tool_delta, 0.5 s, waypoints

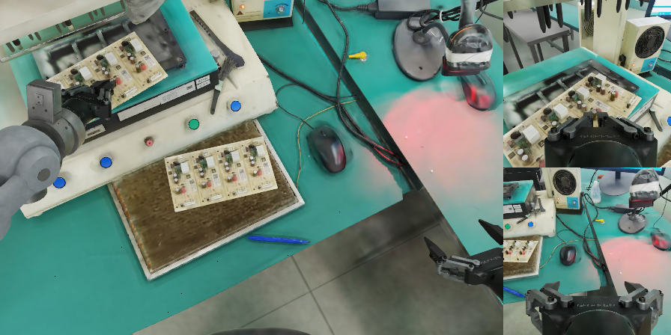R 344 840 212, -27 60 75, 95 4 30, 102. L -265 819 488, 18 59 79, 97 0 -23, 9. Camera 1037, 0 93 36, 100 0 0

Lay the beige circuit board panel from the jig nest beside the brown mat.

L441507405495500503491
